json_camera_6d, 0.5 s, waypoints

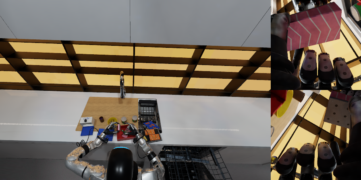R -86 306 850, -100 -3 0, -3 90 -43, 59, tips -11 -59 143, -11 -134 145, 3 -82 91, 19 -84 92, 32 -91 84. L -129 290 820, 100 3 3, 2 -90 43, 43, tips -5 75 140, -5 132 142, 6 89 85, 19 95 84, 32 100 78. Camera 963, 3 -70 -71
{"right": {"position": [-0.086, 0.306, 0.850], "rotation": [-0.016, 0.430, 0.903, -0.026, 0.902, -0.430], "gripper": 0.059, "thumb": [-0.011, -0.059, 0.143], "index": [-0.011, -0.134, 0.145], "middle": [0.003, -0.082, 0.091], "ring": [0.019, -0.084, 0.092], "little": [0.032, -0.091, 0.084]}, "left": {"position": [-0.129, 0.290, 0.820], "rotation": [-0.040, 0.429, 0.902, 0.019, -0.903, 0.430], "gripper": 0.043, "thumb": [-0.005, 0.075, 0.140], "index": [-0.005, 0.132, 0.142], "middle": [0.006, 0.089, 0.085], "ring": [0.019, 0.095, 0.084], "little": [0.032, 0.100, 0.078]}}

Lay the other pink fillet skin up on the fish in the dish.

{"right": {"position": [-0.101, 0.307, 0.856], "rotation": [-0.019, 0.439, 0.898, 0.023, 0.898, -0.439], "gripper": 0.062, "thumb": [-0.011, -0.059, 0.143], "index": [-0.011, -0.134, 0.145], "middle": [0.003, -0.082, 0.091], "ring": [0.019, -0.084, 0.092], "little": [0.032, -0.091, 0.085]}, "left": {"position": [-0.129, 0.290, 0.819], "rotation": [-0.035, 0.427, 0.904, 0.021, -0.904, 0.428], "gripper": 0.029, "thumb": [-0.005, 0.075, 0.140], "index": [-0.005, 0.132, 0.142], "middle": [0.006, 0.089, 0.085], "ring": [0.019, 0.095, 0.084], "little": [0.032, 0.100, 0.078]}}
